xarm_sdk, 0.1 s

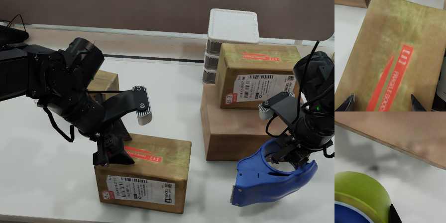R 325 -234 105, 26 2 -97, 54 -83 13, 21. L 302 89 123, 12 -55 -83, -98 -22 1, 56. Camera -117 10 623, 73 1 -69, 5 -100 3
right.set_servo_cartesian([325.4, -233.6, 104.6, 172.3, -13.1, 34.8])
right.set_gripper_position(205)
left.set_servo_cartesian([302.0, 88.9, 123.1, 179.5, -34.2, -77.2])
left.set_gripper_position(544)

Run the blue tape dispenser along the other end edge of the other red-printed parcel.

right.set_servo_cartesian([340.6, -222.0, 135.6, 166.0, -17.8, 39.3])
right.set_gripper_position(0)
left.set_servo_cartesian([290.6, 97.6, 102.9, 176.0, -29.5, -74.9])
left.set_gripper_position(555)
